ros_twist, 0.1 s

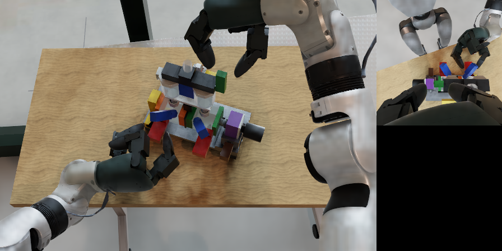R 345 -28 320, -44 16 -88, 34 94 0, 30, tips -27 58 124, -24 95 121, -53 37 50. L 324 84 151, 92 -35 -18, -35 -94 3, 40, tips 20 56 120, 22 103 118, 49 35 47. Camera 1 3 803, 46 3 -89, 1 -100 -3

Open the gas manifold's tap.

right_twist: {linear: {x: 0.000, y: 0.000, z: 0.000}, angular: {x: 0.00, y: 0.00, z: 0.00}}
right_gripper: {position: 0.035}
right_thumb: {thumb_x: 0.000, thumb_y: 0.000, thumb_z: 0.000}
right_index: {index_x: 0.000, index_y: 0.000, index_z: 0.000}
right_middle: {middle_x: 0.000, middle_y: 0.000, middle_z: 0.000}
left_twist: {linear: {x: -0.040, y: 0.017, z: -0.004}, angular: {x: -0.02, y: 0.06, z: -0.01}}
left_gripper: {position: 0.051}
left_thumb: {thumb_x: 0.000, thumb_y: 0.000, thumb_z: 0.000}
left_index: {index_x: 0.003, index_y: 0.014, index_z: 0.002}
left_middle: {middle_x: 0.000, middle_y: 0.000, middle_z: 0.000}
